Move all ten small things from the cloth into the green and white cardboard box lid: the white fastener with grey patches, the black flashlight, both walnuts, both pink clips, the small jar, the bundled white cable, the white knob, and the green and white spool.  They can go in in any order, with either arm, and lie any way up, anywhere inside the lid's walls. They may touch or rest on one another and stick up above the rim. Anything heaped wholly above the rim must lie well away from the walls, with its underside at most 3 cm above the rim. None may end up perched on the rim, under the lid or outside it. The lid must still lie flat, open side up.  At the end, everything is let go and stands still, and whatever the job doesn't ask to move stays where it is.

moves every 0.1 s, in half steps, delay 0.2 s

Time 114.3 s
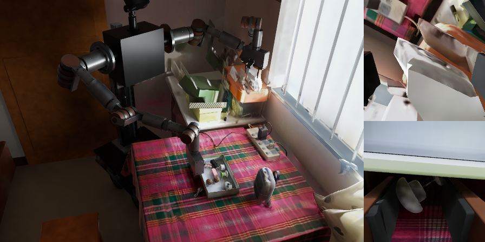C534 R515779534504600501528499404032e437700553 L599698650501600502431500573072e610675705

R500476500
R501472499
R501472499
R500472500
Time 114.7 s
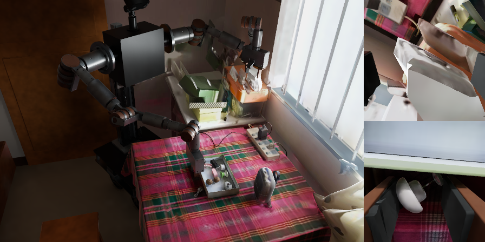C534 R515776534504600501529499404032e437700553 L599698650501600502431500573072e610675705

R500472500
R501474499
R508476500500512500500
R516476501500526500500
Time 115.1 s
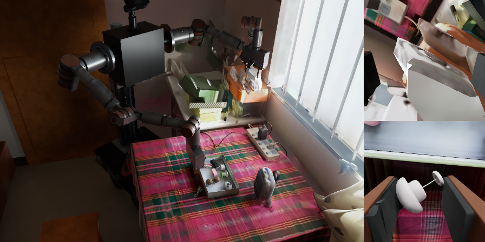C534 R515770534504600501529499404032e437699552 L599698650501600502431500573072e610675705

R511486499500516500500
R504494501
hold
hold
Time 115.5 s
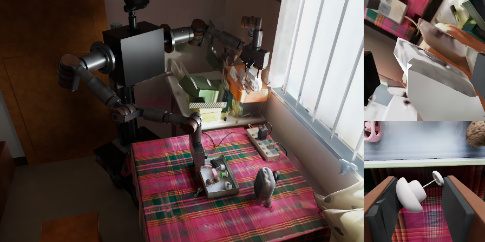C534 R517766533504600500518499402033e439696552 L599698650501600502431500573072e610675705

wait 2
R526504504501500484500e489522498
R573504511502498462500e474554499
R573504511503498460500e475554501
R532502507502500480500e486528501
hold
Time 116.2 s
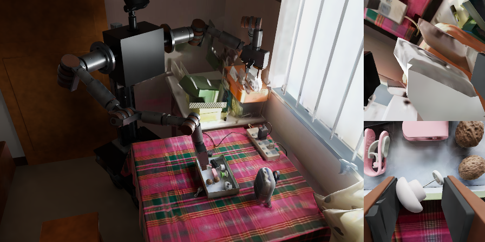C534 R527766535521598501518497402033e436701553 L599698650501600502431500573072e610675705

hold
hold
hold
R507508501
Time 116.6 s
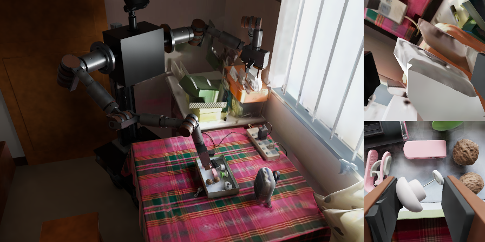C534 R529767536527596501518496402033e435704553 L599698650501600502431500573072e610675705

R516518501
R510512501
R504512501
R501524499
R500528500
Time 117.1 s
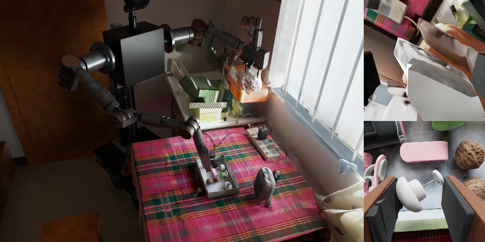C534 R531770535527596501518496402033e436703554 L599698650501600502431500573072e610675705

R499528501
R500528500
R500520500
R499510501
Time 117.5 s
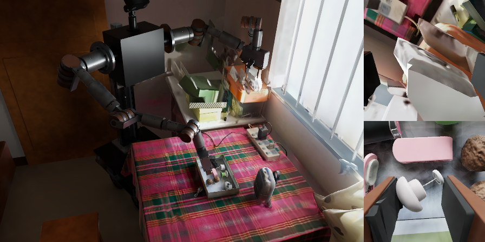C534 R531775535527596501518496402033e436703554 L599698650501600502431500573072e610675705

R500506500
R500504500500500500514
R500502500500500500509
hold
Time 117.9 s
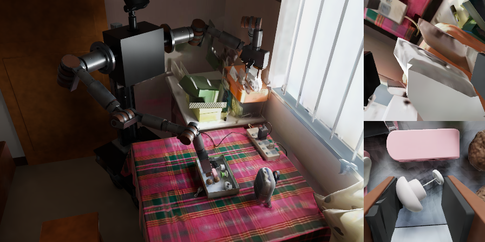C534 R531777535527596501518496402037e436703555 L599698650501600502431500573072e610675705

hold
hold
hold
hold
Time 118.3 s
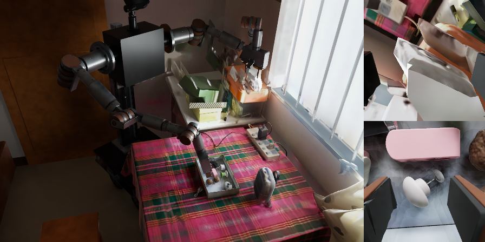C534 R531777535527596501518496402043e436703555 L599698650501600502431500573072e610675705

R500488500
R500476500
R500472500
R500472500
R500470500
R500470500
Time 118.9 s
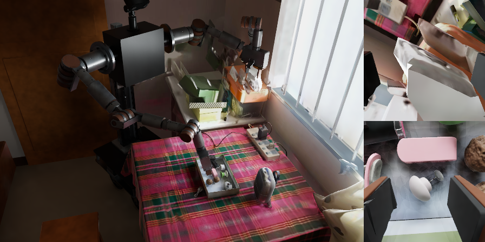C534 R531773536527596501518496402043e436703554 L599698650501600502431500573072e610675705

R501478501
R498484493500484500495
R492484485500468500495
R494490486500482500492
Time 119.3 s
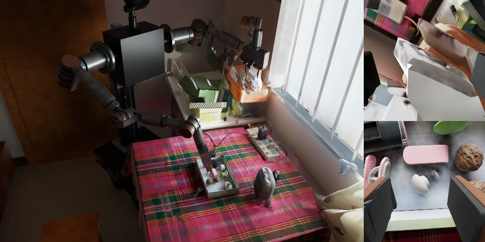C534 R531768536527596502521496402042e436702553 L599698650501600502431500573072e610675705

R500496494500498500492
R500498500500500500495
hold
hold
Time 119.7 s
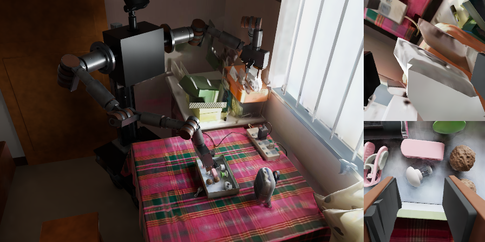C534 R530767534526596504532496405034e436700551 L599698650501600502431500573072e610675705

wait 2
R498500493499496501500e500498497
R489500477492486500500e494500489
R479498454484476499500e480510477
R468502437480466501500e476510470
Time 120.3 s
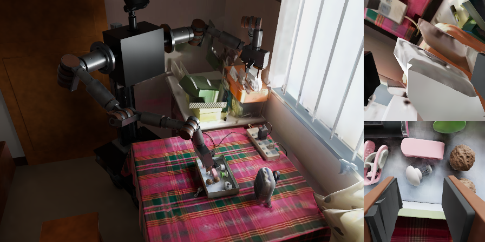C534 R529766533526597504535495406033e436700551 L599698650501600502431500573072e610675705

R461502430478460504500e471510466
R456500426475456504500e470510465
R456498429476458506500e467512465
R460500440479464508500e473508470
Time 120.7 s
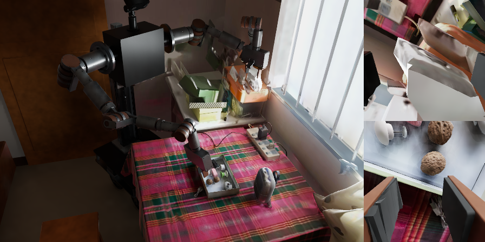C534 R523765520525597496559481421033e431702545 L599698650501600502431500573072e610675705

R468500455483470507500e477504477
R480500474490482505500e484504485
R491500489496494502500e494502495
hold
